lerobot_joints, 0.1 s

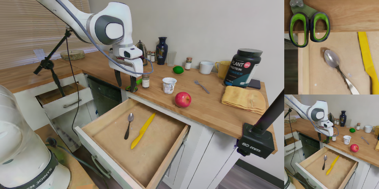R joints -3 -18 6 -146 3 131 47, 427 24 96, 1 3 -100, -2 -100 -3, 80. Camera 72 -375 376, 66 54 -53, 63 -78 -1
{"j1.pos": -2.9, "j2.pos": -17.7, "j3.pos": 5.5, "j4.pos": -146.1, "j5.pos": 2.9, "j6.pos": 131.4, "j7.pos": 47.4, "grip.pos": 100}

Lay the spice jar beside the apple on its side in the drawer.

{"j1.pos": -3.0, "j2.pos": -18.4, "j3.pos": 6.5, "j4.pos": -147.9, "j5.pos": 2.3, "j6.pos": 136.4, "j7.pos": 49.5, "grip.pos": 100}
